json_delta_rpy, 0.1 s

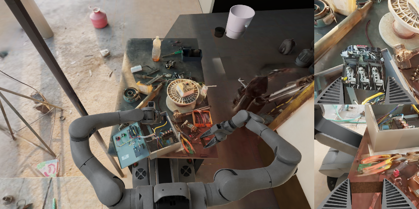R 376 -279 101, -9 58 -81, 99 16 0, 66. L 538 40 169, 42 -11 -90, -7 -99 9, 87. Camera -112 46 1323, 56 -2 -83, -6 -100 -2

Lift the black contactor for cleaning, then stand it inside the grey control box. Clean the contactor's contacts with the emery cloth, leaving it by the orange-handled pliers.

{"right": {"position": {"x": -3.0, "y": -1.5, "z": -9.4}, "rotation": {"roll": 0.0, "pitch": 0.2, "yaw": 0.0}, "grip": 0.54}, "left": {"position": {"x": -0.4, "y": -2.3, "z": 0.2}, "rotation": {"roll": -0.1, "pitch": 0.1, "yaw": 2.3}, "grip": 0.39}}
